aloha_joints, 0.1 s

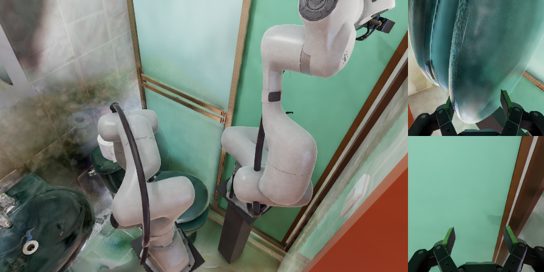R joints -40 -81 -3 -104 -42 88 15, -143 -377 832, 7 -94 -34, -100 -7 0, 87. L joints -16 70 9 -134 -112 114 80, 202 64 -233, -5 -77 -64, 54 -56 63, 80. Camera -431 428 1137, 51 -46 -73, -63 -78 5
[-0.287, 1.224, 0.163, -2.344, -1.952, 1.988, 1.393, 0.91, -0.697, -1.407, -0.046, -1.808, -0.733, 1.539, 0.256, 1.00]

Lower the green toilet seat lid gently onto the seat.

[-0.274, 1.307, 0.164, -2.262, -1.939, 1.959, 1.458, 0.90, -0.697, -1.407, -0.046, -1.808, -0.733, 1.539, 0.256, 1.00]
